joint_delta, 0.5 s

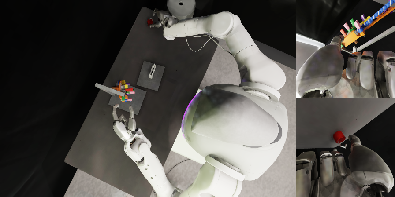R joints 85 -43 -41 55 -21 -39 -24, 594 -475 44, 54 5 -84, -10 100 0, 65, tips -61 -48 203, -59 -124 203, -29 -70 100, -9 -76 95, 8 -85 85. L joints 10 -53 69 115 -70 -11 -5, 466 129 289, 32 -93 -20, 94 33 -3, 49, tips -51 68 197, -49 126 197, -23 78 97, -4 79 90, 17 85 83. Camera 347 107 1089, 4 -9 -100, -90 -44 0

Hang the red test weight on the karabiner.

R477542480435554515532502t500500500i500500500 L500500500500500500500502t500500500i500500500m500500500
